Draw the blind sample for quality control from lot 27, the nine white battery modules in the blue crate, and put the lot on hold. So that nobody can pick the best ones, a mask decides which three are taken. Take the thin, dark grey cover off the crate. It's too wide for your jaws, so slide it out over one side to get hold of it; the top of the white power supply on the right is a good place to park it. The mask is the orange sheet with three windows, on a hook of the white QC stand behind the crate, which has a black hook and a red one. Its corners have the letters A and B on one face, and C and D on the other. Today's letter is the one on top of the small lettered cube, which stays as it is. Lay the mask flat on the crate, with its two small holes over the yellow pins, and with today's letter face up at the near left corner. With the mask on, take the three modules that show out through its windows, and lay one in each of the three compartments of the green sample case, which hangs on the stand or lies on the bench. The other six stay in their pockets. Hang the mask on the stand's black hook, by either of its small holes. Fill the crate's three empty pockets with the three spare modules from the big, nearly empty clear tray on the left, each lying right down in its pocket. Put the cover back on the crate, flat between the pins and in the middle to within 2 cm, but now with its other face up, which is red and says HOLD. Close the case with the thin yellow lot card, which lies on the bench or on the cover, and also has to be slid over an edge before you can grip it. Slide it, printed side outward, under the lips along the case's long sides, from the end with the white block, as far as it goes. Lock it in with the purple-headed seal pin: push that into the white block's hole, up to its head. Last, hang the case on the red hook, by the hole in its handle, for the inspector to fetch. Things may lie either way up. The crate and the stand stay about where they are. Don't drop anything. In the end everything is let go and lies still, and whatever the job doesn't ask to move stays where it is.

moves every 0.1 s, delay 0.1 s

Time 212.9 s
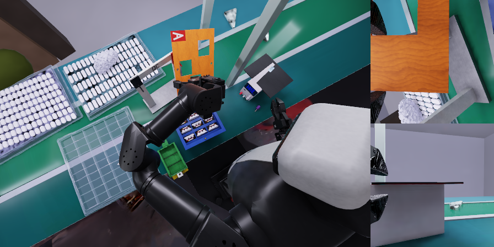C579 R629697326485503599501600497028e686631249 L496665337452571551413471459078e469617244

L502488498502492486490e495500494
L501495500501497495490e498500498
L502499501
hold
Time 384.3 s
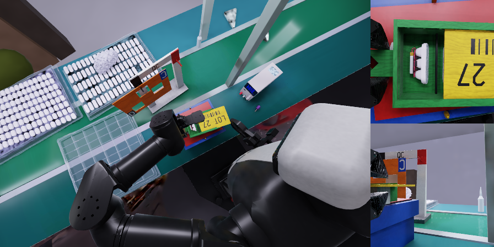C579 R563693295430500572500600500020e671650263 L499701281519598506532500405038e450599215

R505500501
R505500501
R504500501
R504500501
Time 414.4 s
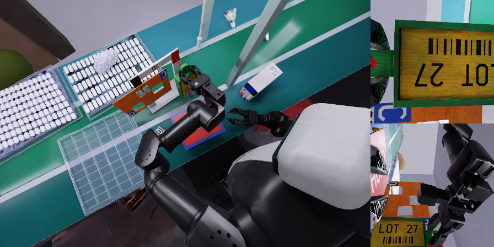C579 R558691300404474507507499600030e662654278 L498665352445537574420500440038e475633241

hold
hold
hold
hold
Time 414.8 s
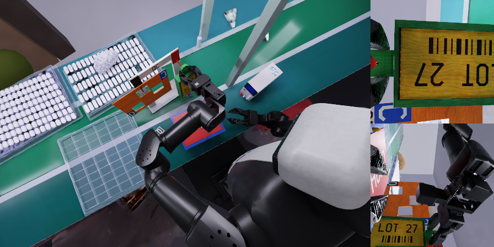C579 R558691300404474507507499600030e662654278 L498665352444537574420499440038e475633241

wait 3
L498501502
L496502505
L495502506500500499490
L495502506
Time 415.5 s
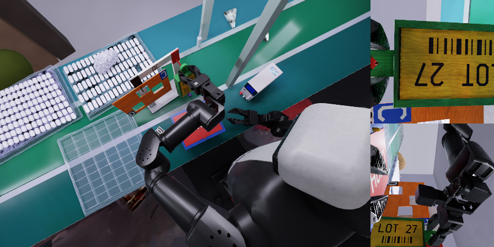C579 R558691300404474507507499600030e662654278 L497666353444537574420499440038e475633241

L495501507
L495501507
L497500505
L498501504
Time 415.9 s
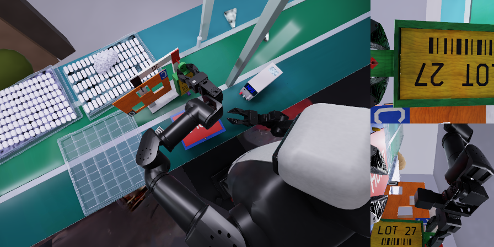C579 R558691300404474507507499600030e662654278 L495666355444537574420500440038e476633241

L498501504
L497501505
L498500504
L499500503
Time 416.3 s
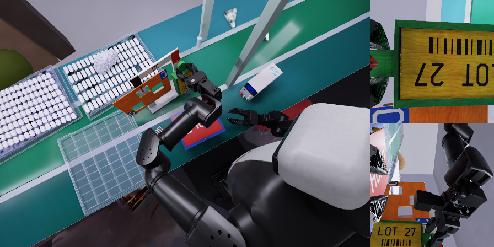C579 R558691300404474507507499600030e662654278 L494667357444537574420500440038e476633242

L499500503
L498501504
L498501504
L498501504
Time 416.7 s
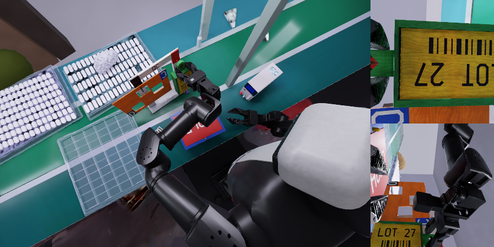C579 R558691300404474507507499600030e662654278 L493667358444537574420500440038e476633242

L498500503
L498500503
L498501503
L498501504
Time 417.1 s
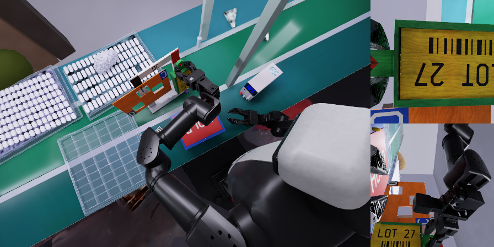C579 R558691300404474507507499600030e662654278 L492667359444537574420500440038e476633243

L498501504
L498500504
L498500503
hold
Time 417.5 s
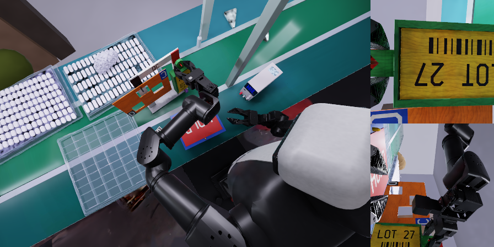C579 R558691300404474507507499600030e662654278 L491668360444537574420500440038e477632243

hold
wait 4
L500503500501499501490
L500505501503499503490
L501506499502500502517
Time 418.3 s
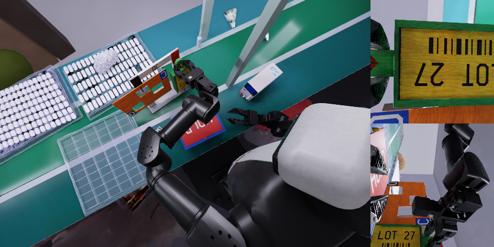C579 R558691300404474507507499600030e662654278 L491667361443535575420500440038e477633243

L501506498500500500517
L500502499500500500515
L499502499500500500507
L500503499
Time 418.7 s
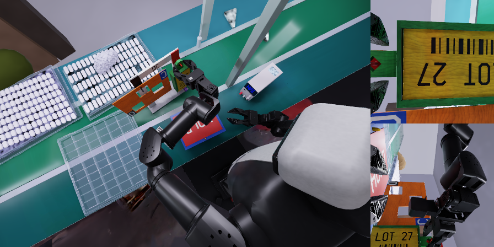C579 R558691300404474507507499600030e662654278 L491668361443534575420500440052e478634243

L500503498
L499504498
L499504498
L502502494
L505500491
L506500490
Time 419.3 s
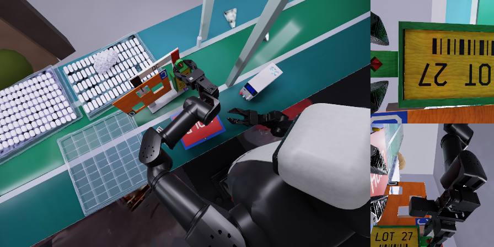C579 R558691300404474507507499600030e662654278 L492667360443533575420500440053e478634243

L505501490
L504502491
L504502491
L503503493
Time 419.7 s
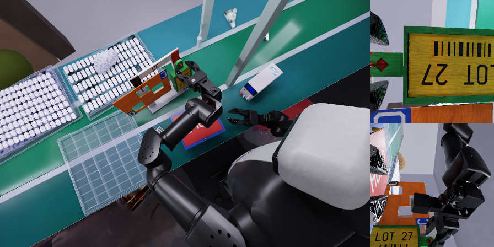C579 R558691300404474507507499600030e662654278 L494666358443533575420501440053e477634242

L502503493
L502502493
L502502493
L502503494
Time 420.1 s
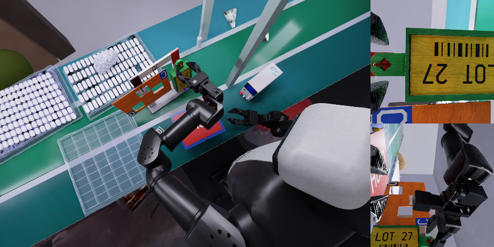C579 R558691300404474507507499600030e662654278 L496665356443533575420501440053e477634242

L501503494
L501503494
L501503494
L501503494
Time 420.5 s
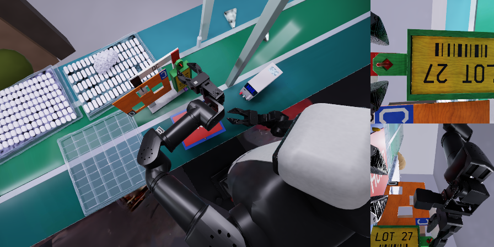C579 R558691300404474507507499600030e662654278 L497665355443533575420501440053e476634241

L501503494
L501503494
L502503494
L502503495
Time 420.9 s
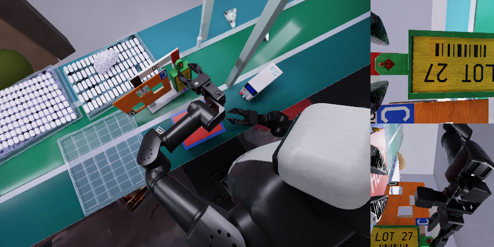C579 R558691300404474507507499600030e662654278 L498664353443533575420501440053e476634241

L502503495
L501503494
L501503495
L499504497
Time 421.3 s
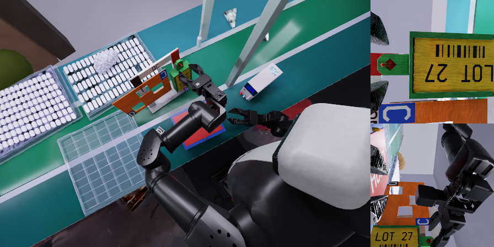C579 R558691300404474507507499600030e662654278 L499664352443533575420501440053e476634241

L499504497
L499504497
L499504498
L499504498
L499504498
L499504498
L499504498
L499504498
L499503498
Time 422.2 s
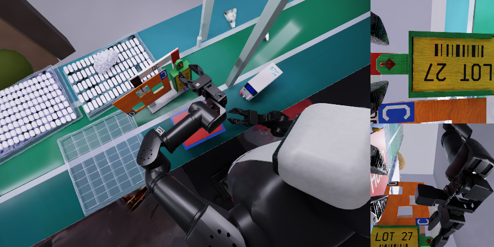C579 R558691300404474507507499600030e662654278 L499664352443534575420500440053e476634241

L499501499
hold
hold
hold
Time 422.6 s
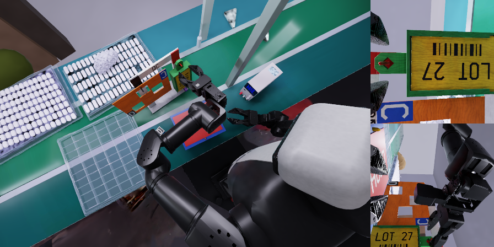C579 R558691300404474507507499600030e662654278 L498665351443534575420500440053e476634241

hold
hold
hold
hold
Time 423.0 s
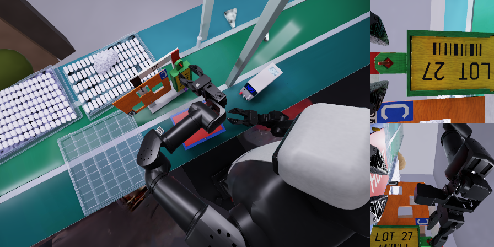C579 R558691300404474507507499600030e662654278 L498665351443534575420500440053e476634241

hold
hold
hold
hold
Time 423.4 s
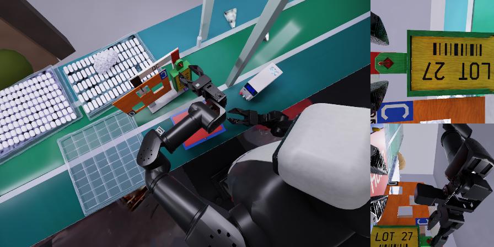C579 R558691300404474507507499600030e662654278 L498665351443534575420500440053e476634241

hold
hold
hold
hold
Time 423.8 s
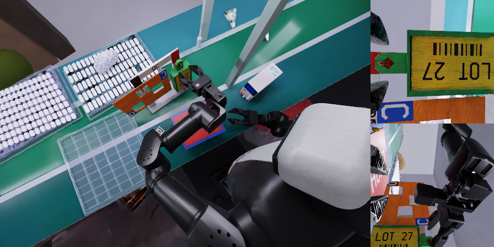C579 R558691300404474507507499600030e662654278 L498665351443534575420500440053e476634241

done
